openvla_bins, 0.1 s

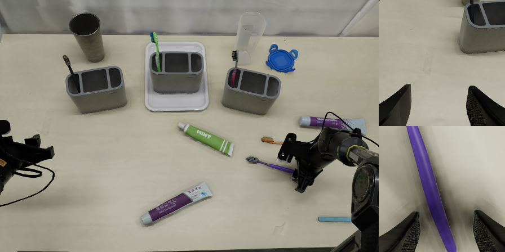R 311 126 915, -5 41 91, 49 -78 38, 50. L -365 33 720, -9 -36 93, 100 -6 8, 50. Camera 879, 5 -42 -90

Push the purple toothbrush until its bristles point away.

128 127 123 128 128 128 128 128 128 128 128 128 128 129
